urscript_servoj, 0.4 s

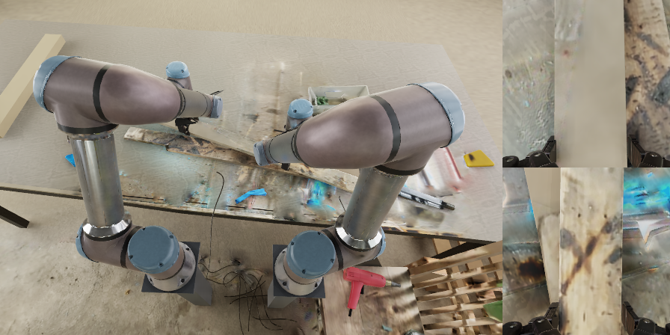R joints -70 -102 -134 -34 90 -48, 427 -195 38, 0 0 -100, -93 37 -1, 73. L joints 79 -61 108 -136 -90 -79, 590 225 37, 1 0 -100, -93 37 0, 78. Camera -189 -41 976, 53 0 -85, 3 -100 2
servoj([-1.2237, -1.7782, -2.3438, -0.5952, 1.5653, -0.8379]) # right
rq_move(42) # right
servoj([1.3822, -1.0711, 1.8807, -2.3798, -1.5771, -1.3770]) # left
rq_move(28) # left

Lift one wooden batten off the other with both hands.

servoj([-1.2674, -1.8428, -2.2534, -0.6203, 1.5648, -0.9398]) # right
rq_move(161) # right
servoj([1.3852, -1.0472, 1.8442, -2.3592, -1.5781, -1.4321]) # left
rq_move(147) # left
